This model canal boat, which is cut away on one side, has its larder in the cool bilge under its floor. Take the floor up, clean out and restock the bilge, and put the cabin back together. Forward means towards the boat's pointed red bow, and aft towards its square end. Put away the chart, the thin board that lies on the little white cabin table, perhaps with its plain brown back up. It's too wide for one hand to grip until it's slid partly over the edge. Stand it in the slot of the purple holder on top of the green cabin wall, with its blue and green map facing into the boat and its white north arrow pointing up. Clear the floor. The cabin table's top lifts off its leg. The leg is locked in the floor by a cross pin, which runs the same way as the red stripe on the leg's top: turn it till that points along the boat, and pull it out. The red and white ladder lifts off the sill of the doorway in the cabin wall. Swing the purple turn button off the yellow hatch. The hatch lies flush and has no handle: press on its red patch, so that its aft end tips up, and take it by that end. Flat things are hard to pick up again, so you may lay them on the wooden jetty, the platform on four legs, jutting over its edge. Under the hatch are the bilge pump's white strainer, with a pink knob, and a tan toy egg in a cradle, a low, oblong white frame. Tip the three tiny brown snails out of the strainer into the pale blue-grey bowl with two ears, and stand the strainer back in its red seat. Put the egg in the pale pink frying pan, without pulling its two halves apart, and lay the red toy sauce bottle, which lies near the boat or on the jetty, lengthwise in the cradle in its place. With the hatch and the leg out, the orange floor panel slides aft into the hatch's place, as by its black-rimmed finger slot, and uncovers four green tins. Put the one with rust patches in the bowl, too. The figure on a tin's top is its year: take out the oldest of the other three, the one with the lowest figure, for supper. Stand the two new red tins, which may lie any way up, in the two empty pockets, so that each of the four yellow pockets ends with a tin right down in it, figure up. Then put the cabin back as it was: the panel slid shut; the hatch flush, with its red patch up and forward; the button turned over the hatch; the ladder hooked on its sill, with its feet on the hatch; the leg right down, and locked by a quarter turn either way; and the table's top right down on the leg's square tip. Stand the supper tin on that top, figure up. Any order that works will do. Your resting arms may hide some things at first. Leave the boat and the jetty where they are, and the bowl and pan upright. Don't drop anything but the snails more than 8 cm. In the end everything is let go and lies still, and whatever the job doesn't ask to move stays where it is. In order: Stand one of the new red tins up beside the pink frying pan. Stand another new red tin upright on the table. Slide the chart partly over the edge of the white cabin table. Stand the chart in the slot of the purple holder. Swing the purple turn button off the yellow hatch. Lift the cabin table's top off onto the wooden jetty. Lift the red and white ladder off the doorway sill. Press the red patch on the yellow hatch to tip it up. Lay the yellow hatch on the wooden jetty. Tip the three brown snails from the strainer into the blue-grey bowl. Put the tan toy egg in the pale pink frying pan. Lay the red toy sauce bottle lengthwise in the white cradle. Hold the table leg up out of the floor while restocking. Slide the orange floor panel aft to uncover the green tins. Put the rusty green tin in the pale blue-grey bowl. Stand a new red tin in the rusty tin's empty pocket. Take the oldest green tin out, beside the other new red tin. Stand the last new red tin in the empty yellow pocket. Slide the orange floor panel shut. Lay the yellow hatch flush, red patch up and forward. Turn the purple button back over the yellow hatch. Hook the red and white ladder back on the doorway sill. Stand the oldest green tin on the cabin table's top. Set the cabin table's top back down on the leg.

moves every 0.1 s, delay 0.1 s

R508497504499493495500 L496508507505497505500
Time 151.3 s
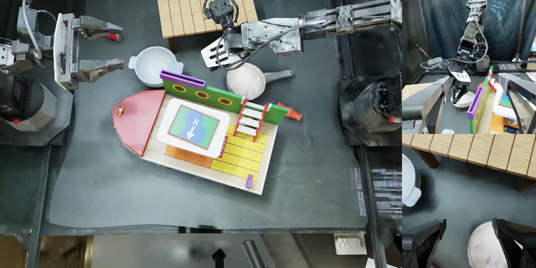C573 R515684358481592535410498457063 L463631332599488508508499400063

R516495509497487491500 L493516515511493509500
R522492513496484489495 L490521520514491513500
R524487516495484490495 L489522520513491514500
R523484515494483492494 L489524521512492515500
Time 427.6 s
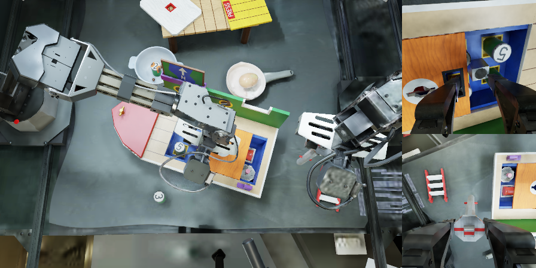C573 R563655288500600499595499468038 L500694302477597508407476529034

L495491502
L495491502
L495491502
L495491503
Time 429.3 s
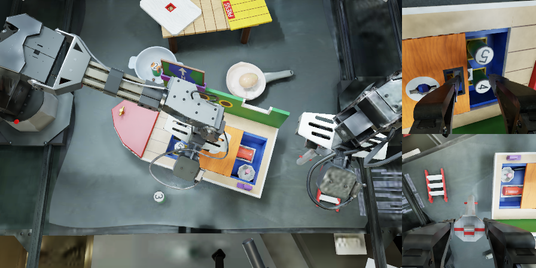C573 R563655288500600499595499468038 L494691303476597507407475527036

L509481496500483496500
L509485496500479496500
L509489496500478496500
L508492498500478496500
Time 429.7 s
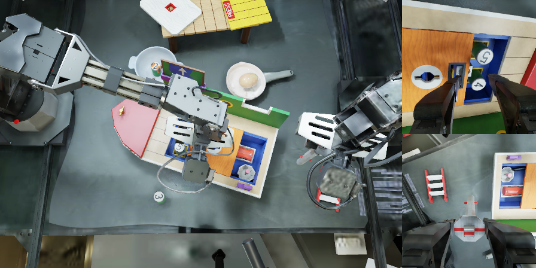C573 R563655288500600499595499468038 L495688301477597504403476507036

L509493500500478496500
L509494500500477496500
L510494499500477496500
L510494499500477496500
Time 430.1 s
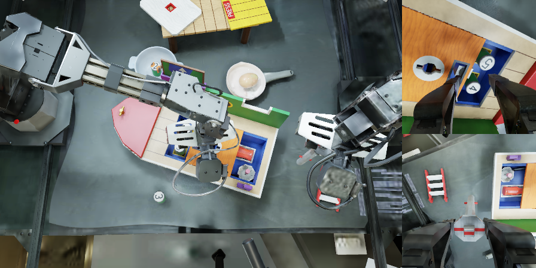C573 R563655288500600499595499468038 L496687299478597499405478480036

L510494499500478496500
L510493499500478496500
L510493500500478496500
L509493500500477496500
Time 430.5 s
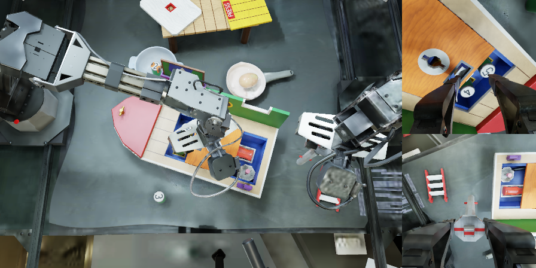C573 R563655288500600499595499468038 L497687298480598495413480454036

L509493500500477496500
L508492500500477496500
L507492500500478496500
L507491500500478496500
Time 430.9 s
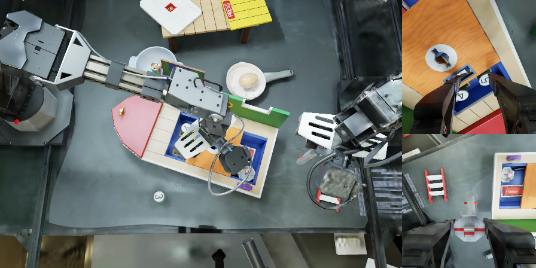C573 R563655288500600499595499468038 L499688297484598491429482431036

L507491500500478496500
L507492501501477496500
L507492502501477496500
L507493501500479496500
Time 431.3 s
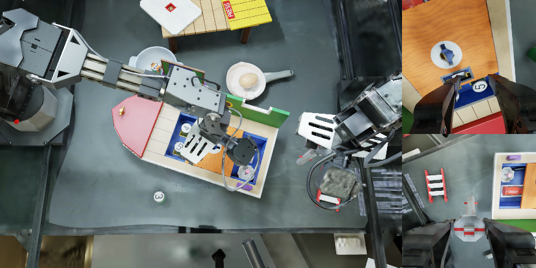C573 R563655288500600499595499468038 L500688295488599488451484414036

L507496501500480496500
L506498503500487496500
L505499504500494496500
L504499504500498497500
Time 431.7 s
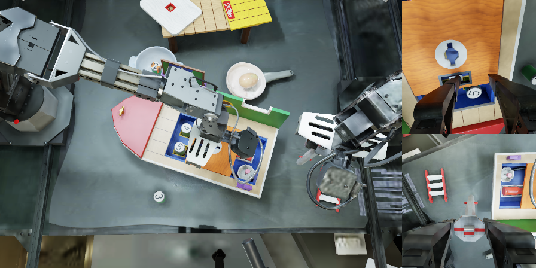C573 R563655288500600499595499468038 L500690295492599487469485406036

L504497504
L504496504
L504496504
L503496504
